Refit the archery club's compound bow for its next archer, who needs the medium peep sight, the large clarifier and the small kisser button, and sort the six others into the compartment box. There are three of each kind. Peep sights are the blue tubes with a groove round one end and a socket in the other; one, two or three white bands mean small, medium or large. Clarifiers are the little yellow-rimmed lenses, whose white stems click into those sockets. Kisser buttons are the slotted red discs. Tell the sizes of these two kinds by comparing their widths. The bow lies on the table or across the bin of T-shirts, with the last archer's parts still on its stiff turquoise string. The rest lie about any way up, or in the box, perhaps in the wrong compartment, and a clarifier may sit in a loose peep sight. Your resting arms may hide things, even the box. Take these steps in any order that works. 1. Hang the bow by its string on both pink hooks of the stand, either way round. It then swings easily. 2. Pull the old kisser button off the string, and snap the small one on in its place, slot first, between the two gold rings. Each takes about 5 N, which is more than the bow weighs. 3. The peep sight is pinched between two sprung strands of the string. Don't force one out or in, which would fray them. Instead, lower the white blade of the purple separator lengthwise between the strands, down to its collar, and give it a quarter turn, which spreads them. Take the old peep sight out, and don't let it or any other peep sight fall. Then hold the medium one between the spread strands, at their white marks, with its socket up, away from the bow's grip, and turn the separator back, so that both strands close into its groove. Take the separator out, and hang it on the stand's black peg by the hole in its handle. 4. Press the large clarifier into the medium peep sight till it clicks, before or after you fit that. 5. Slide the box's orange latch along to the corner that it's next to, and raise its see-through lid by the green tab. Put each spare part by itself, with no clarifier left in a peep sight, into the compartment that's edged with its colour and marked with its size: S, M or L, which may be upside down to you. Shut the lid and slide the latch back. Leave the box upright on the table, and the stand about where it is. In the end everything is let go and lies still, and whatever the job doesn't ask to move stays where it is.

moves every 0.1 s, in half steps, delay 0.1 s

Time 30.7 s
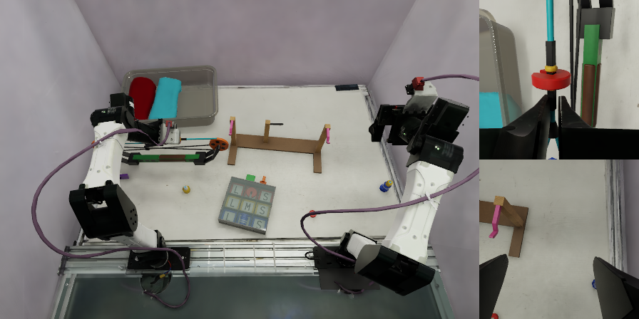C559 R601656367500549587600500500082 L447686373568567529498541409008

L636458497523490495493
L634460513526486495493
L635460523529484493493
L636456524529484490493
L640448526530484489493
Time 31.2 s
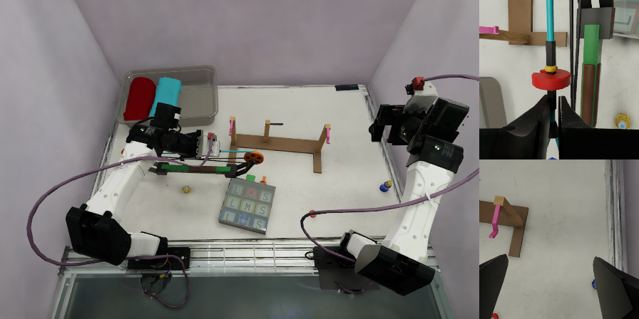C559 R601656367500549587600500500082 L475688364567570525495538408008

L645442527530486486493
L649446532530488486493
L656446536529488484493
L660432541530488483493
L665416544534488477493
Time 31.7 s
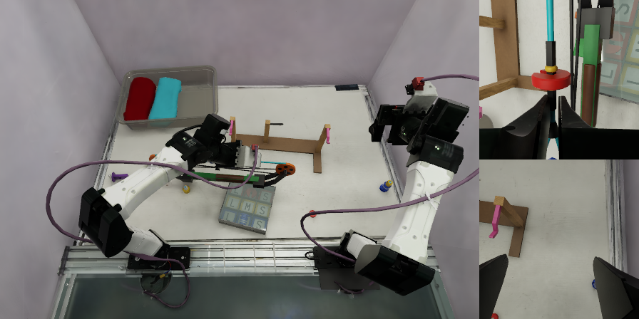C559 R601656367500549587600500500082 L501692358563574523491536407008

L668410541534488475493
L664412542532492473493
L660416541529494476493
L649418553527496476493
L640418558525498474493
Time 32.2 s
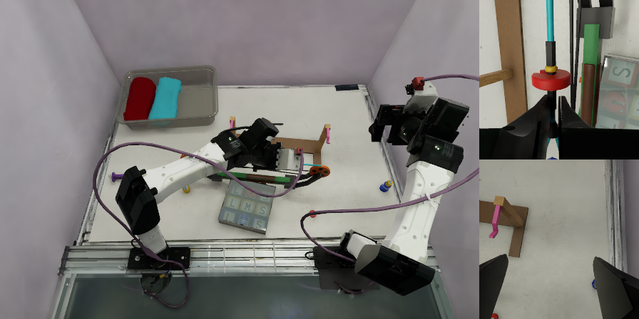C559 R601656367500549587600500500082 L529692358563573524489540409008

L615418560525498474493
L594418558524498476493
L565420544522498477493
L544420533521500475493
L530420524521500475493
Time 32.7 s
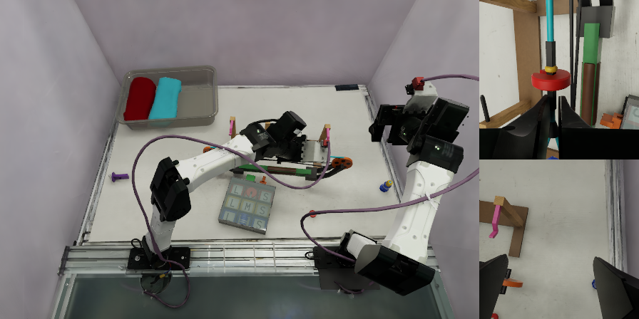C559 R601656367500549587600500500082 L542691364564572526490541409008

L526420522521500475493
L526418522522498477493
L526418522522498477493
L526420522522500477493
L526422522519500477493
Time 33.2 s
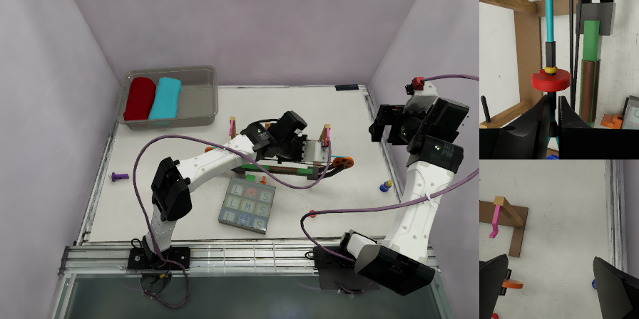C559 R601656367500549587600500500082 L542690364565571527491542410008

L523430519518500478493
L519440515515500481493
L512454510512500486493
L508470506507502490493
L506488503504502496493
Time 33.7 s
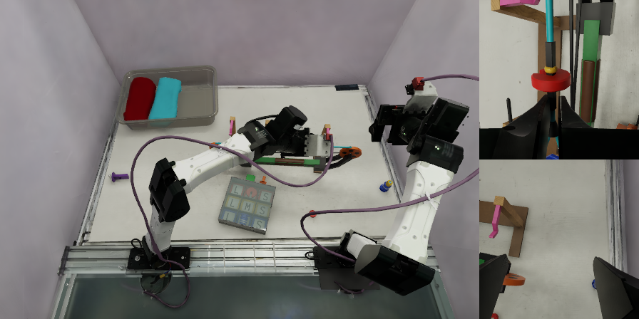C559 R601656367500549587600500500082 L545681367571563532496550413008

L503504500
L501510499
L500512497
L499512499
L499512499
L500512497
L499512499
L499512499
L499512499
L485512498484506509493
L472514499470512517493
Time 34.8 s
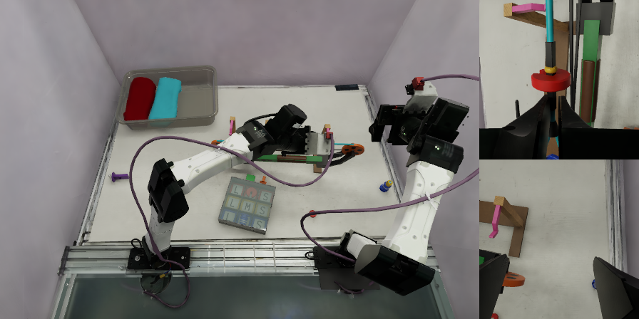C559 R601656367500549587600500500082 L546680367572562533495551414008

L481504523474512513493
L494502552487510507493
L497530559494506505493
L501554551495506507493
L501568534493506507493
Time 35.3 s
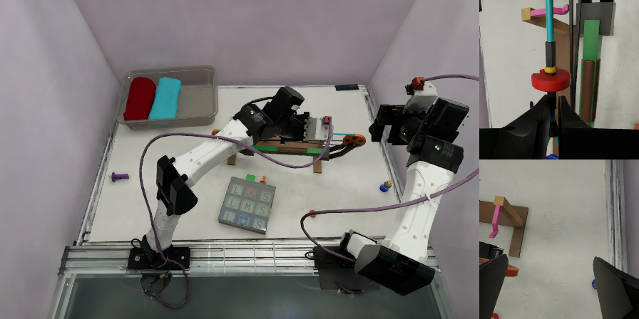C559 R601656367500549587600500500082 L545676374573563527492548412008

L503566524494504505493
L501572513495502513493
L498588507496500522493
L500590503496500525493
L501594501495500527493
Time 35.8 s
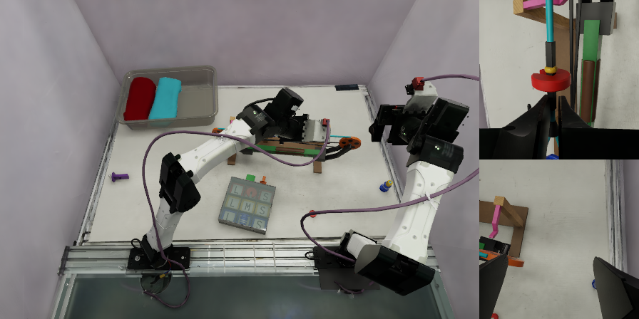C559 R601656367500549587600500500082 L545682377571565527489548413008

L500582497493500522493
L497562494492500518493
L497544497494502511493
L496536498494500508493
L496536498494500508493
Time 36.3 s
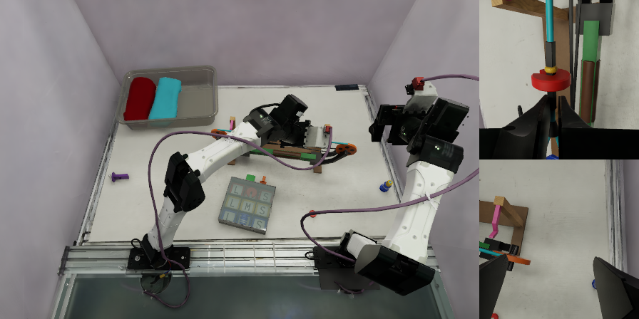C559 R601656367500549587600500500082 L546688376567569527486547413008

L497536500494500508493
L497536500494500508493
L496534498494500508493
L497526497495502507493
L497512497
hold
L500496497
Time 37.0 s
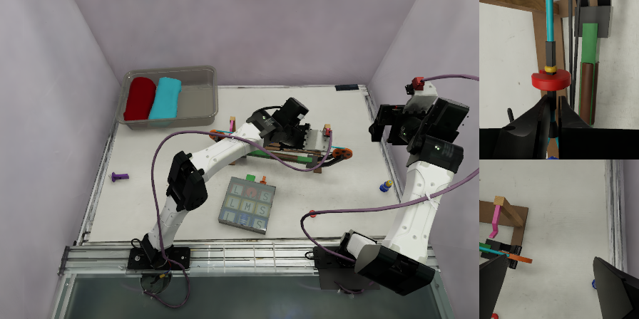C559 R601656367500549587600500500082 L545693376564573525484545412008

L500496497
L500496497
L500496497
L500496497
L499496499
L499496499
L500496500
L500496500
L496496517499490499493
L494496532499482499493
L494502541499478501493
L495508545500474506493
L494520541502478511493
L494528532504482516493
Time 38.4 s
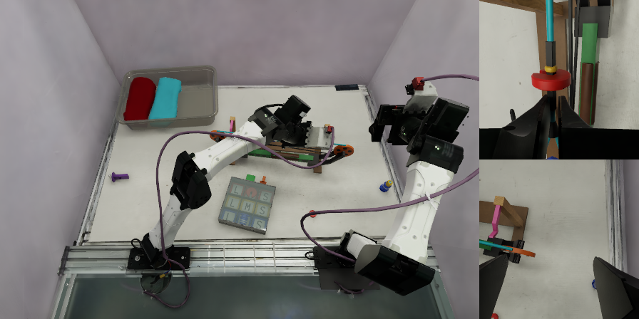C559 R601656367500549587600500500082 L547693379562573528488544411008

L495528524505488514493
L499526517504492513493
L497520514504492510493
L495518513505494509493
L495514510504494507493
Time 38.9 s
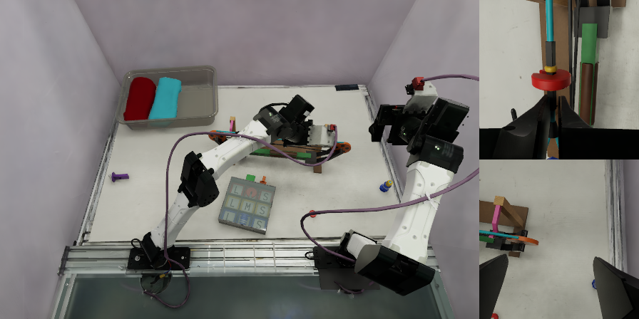C559 R601656367500549587600500500082 L547695382558576530489544411008

L495512507504496507493
L495512507504496507493
L495512507504496507493
L497512506503496506493
L497510503
L497506500
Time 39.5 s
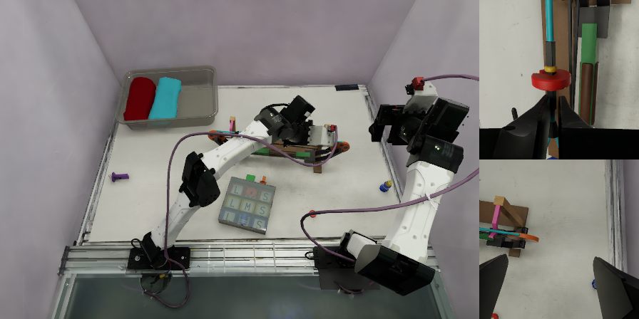C559 R601656367500549587600500500082 L547696383556576532490545411008

L497504497
L499504499
L499504499
L497504497
L499504499
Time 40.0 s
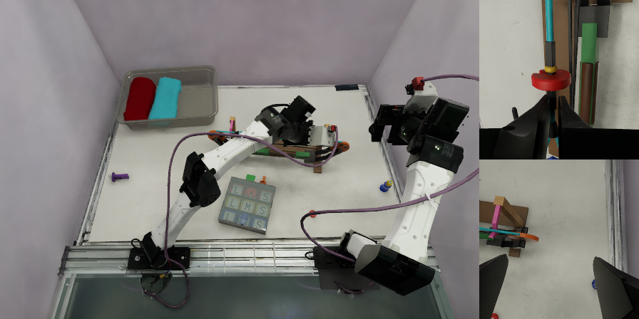C559 R601656367500549587600500500082 L547696383556576533490545411008

L499504499
L499504499
L497504497
L499504499
L499504499499500501540
L499504499499500501540
L499504499499500501540
L499504499497500500539
L499506496497500500534
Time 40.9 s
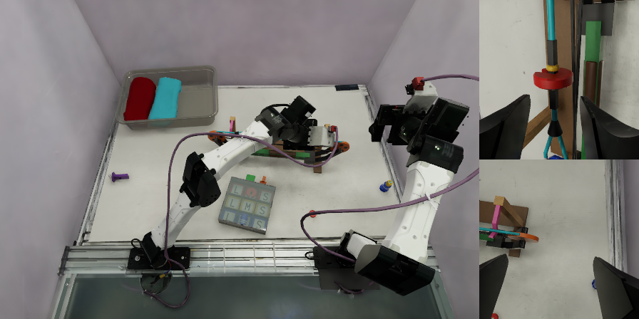C559 R601656367500549587600500500082 L546696383555576534489546412058

L500504497497500500523
L500506497
L500504497
L500504497
L500504497
L500504497
L500504497
L489486483496498501500
L477468469493496504500
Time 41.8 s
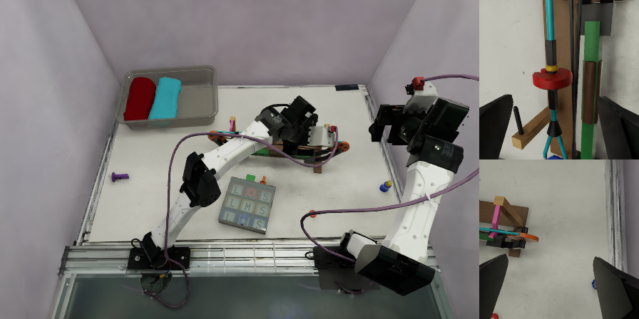C559 R601656367500549587600500500082 L546696383555577533489546412081

L472442458494496503500
L472412452
L486408467505498493500
L494414484508498488500
L471410527508480479500
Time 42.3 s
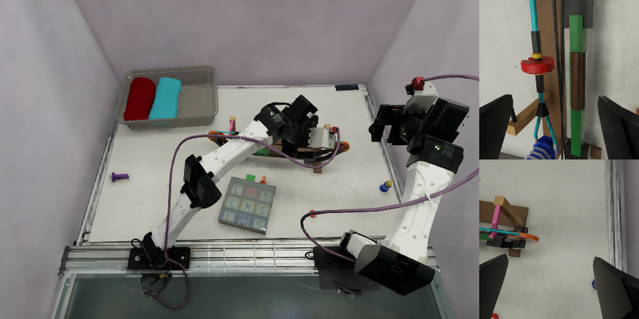C559 R601656367500549587600500500082 L545691377554579530487543411081

L448394564508464471500
L420366593509448459500
L394338619512436451500
L374350632511426450500
L367374630508424452500
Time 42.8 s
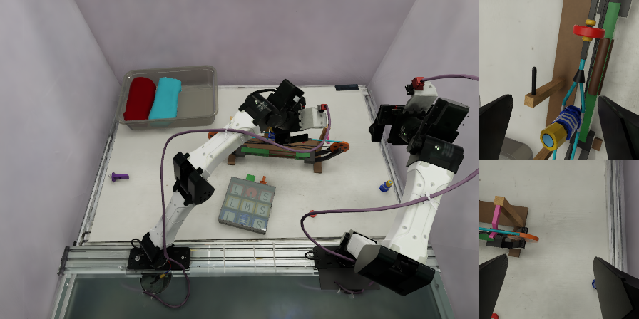C559 R601656367500549587600500500082 L532678390555571544516542411081

L365432622500424462500
L362486616491426470500
L355530606484426477500
L353542600483426478500
L347538591485424478500
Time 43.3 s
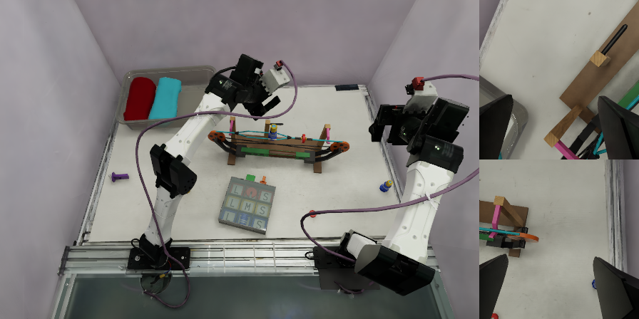C559 R601656367500549587600500500082 L507680411542569559558530424081

L344524584491424476500
L340522574494424476500
L334526565494424476500
L331522555497422476500
L329518548500422476500
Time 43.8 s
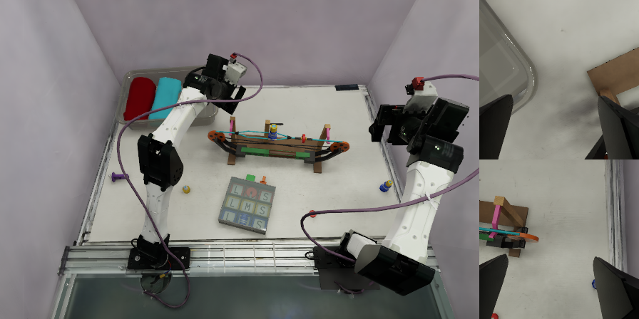C559 R601656367500549587600500500082 L477694424521576562587514454081

L327520536501422477500
L326520529504422478500
L331520517504424480500
L337520509505426482500
L388500505507450490500
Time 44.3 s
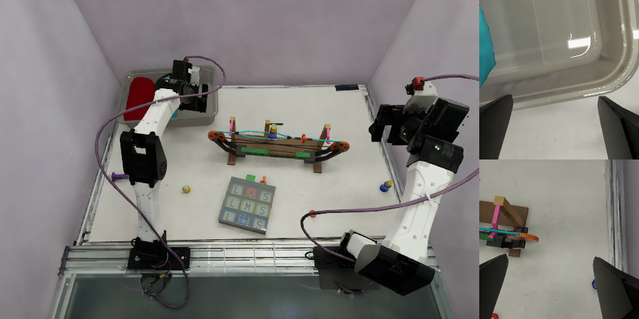C559 R601656367500549587600500500082 L445706427501581559600501496081

L436482504510474496500
L475478515515490502500
L495488524518496502500
L496506525515496502500
L496516525514496503500
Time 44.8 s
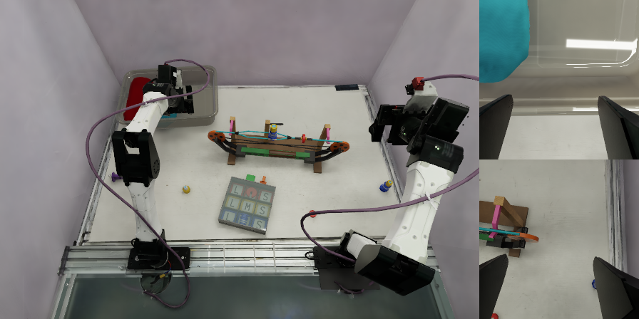C559 R601656367500549587600500500082 L437711428497580559600499507081

L496522522513496502500
L494532517508496503500
L496528501506500503500
L498518489504502502500
L495512477504506502500
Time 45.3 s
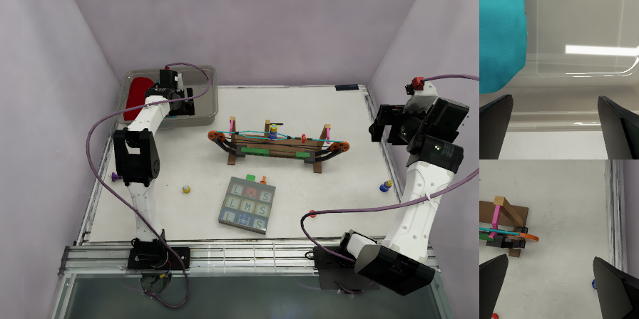C559 R601656367500549587600500500082 L437715430497578562600498507081

L492502464501510504500
L488500449498512504500
L487502444494512505500
L485504443493514504500
L484506444493512504500
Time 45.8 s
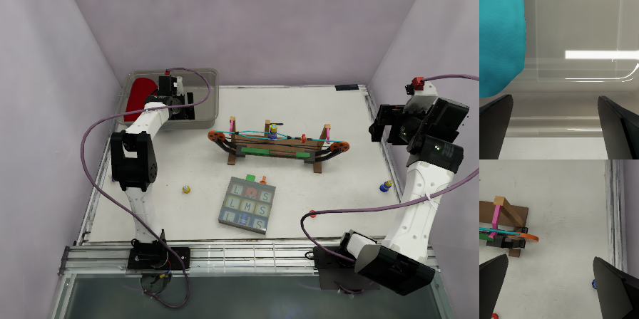C559 R601656367500549587600500500082 L438715425500576565600499501081

L481506444494512503500
L478508444493510504500
L477510442493508504500
L475512447490504504500
L477512454490502504500
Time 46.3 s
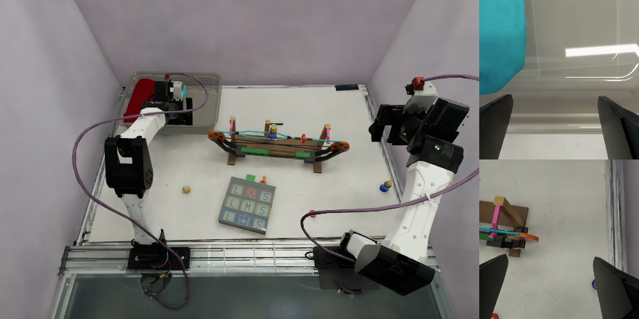C559 R601656367500549587600500500082 L437714420504575566600499494081

L479514462490500504500
L480514467490498504500
L480514467490498504500
L482514468490498504500
L482514468490498504500
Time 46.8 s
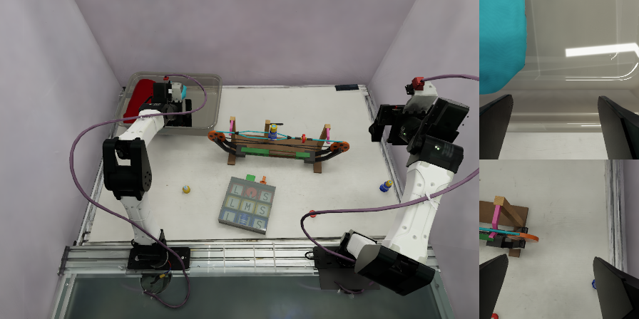C559 R601656367500549587600500500082 L437714418505575566600499494081

L481514471490498504500
L484514477490496504500
L489514483491496502500
L493514487493496501500
L496512490494498500500
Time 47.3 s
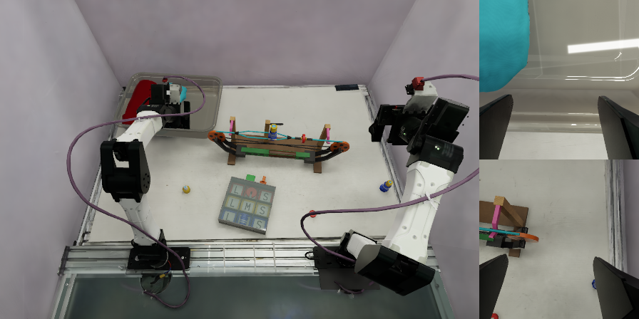C559 R601656367500549587600500500082 L435714416505576564600500493081

L496510493
L496510493
L497510494
L500508494
L502508496
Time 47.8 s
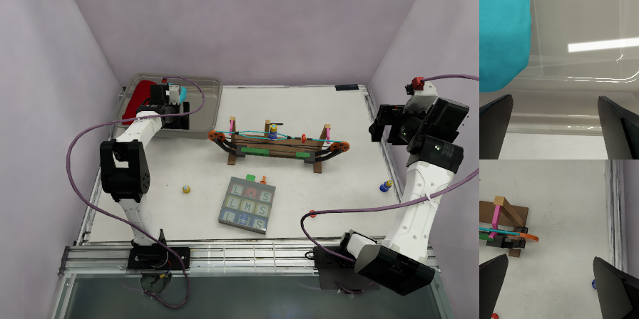C559 R601656367500549587600500500082 L435714416504577564600500493081

L502508496
L503506497
L503506497
L501504499
L503504500
L503504500
L503504500
L503504500
L501504499
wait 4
L502486496494498500460
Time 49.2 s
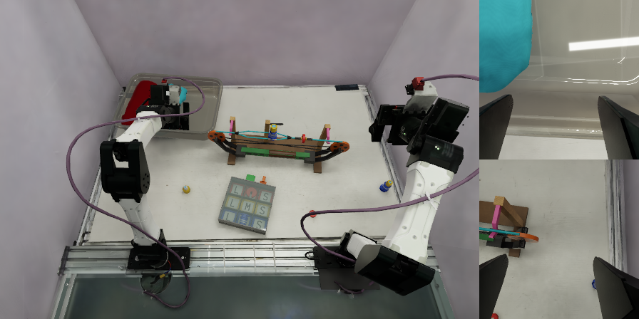C559 R601656367500549587600500500082 L434715415504577563600501494081

L500470492489498500460
L511432476490498501460
L524392470499500501486
L545388448515502502490
L561390425528502501500
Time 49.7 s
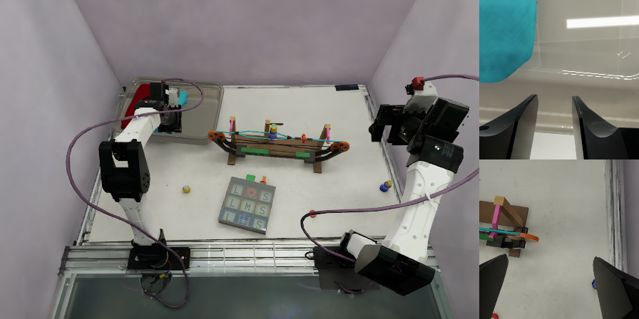C559 R601656367500549587600500500082 L434714406502586551600499499031

L581412399532504503500
L588442389531504501500
L603462419534504501500
L616474443535502500500
L639472468541502498500
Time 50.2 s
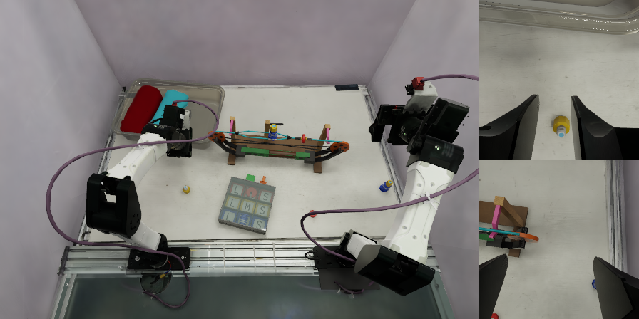C559 R601656367500549587600500500082 L450713374500588547600502495030

L652468483546502493500
L657464478550504489500
L657460473553504484500
L664454472553504478500
L674448474554506473500
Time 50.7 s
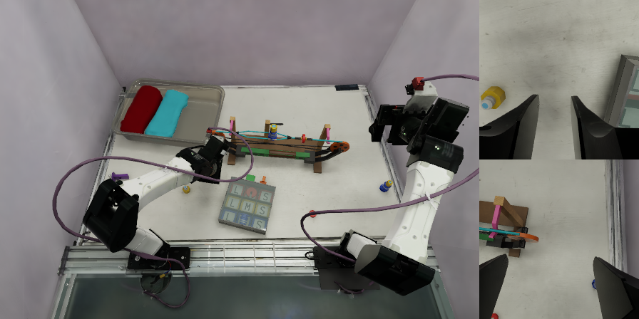C559 R601656367500549587600500500082 L474721355500585552598509485030

L692444505550508468500
L707448530542510469500
L704450557535508470500
L705438573535508465500
L500500500500500500500
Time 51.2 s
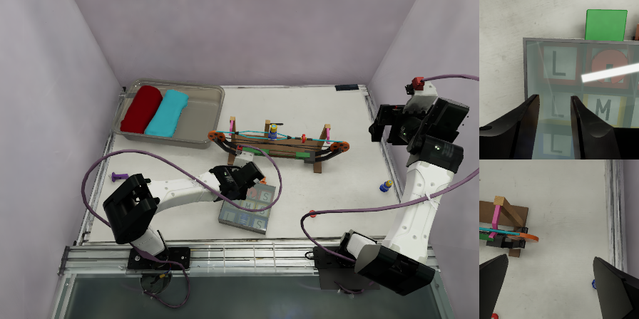C559 R601656367500549587600500500082 L492723348503582558597510480030

L500500500
L451502479
L467500484496502504500
L504500499499506501500
L508500500499506501500
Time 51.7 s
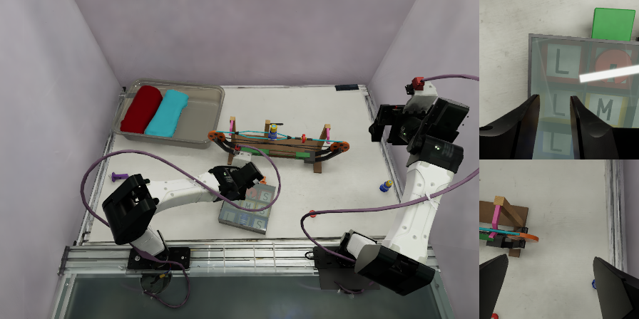C559 R601656367500549587600500500082 L492723348503581558598509482029

L510500502499508501500
L510500502500508503500
L510500502500508503500
L504486499498508504500
L499474496498508507500
L499460496497508508500
L503444497498508504500
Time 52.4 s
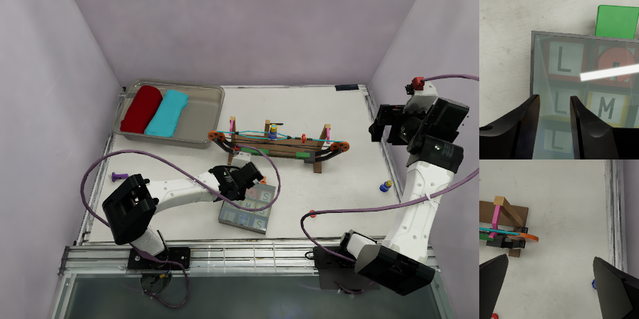C559 R601656367500549587600500500082 L489723347499583556598512483029

L514430506501510499500
L532416517507508490500
L552406531515508481500
L562402538520508474500
L561418537521508473500
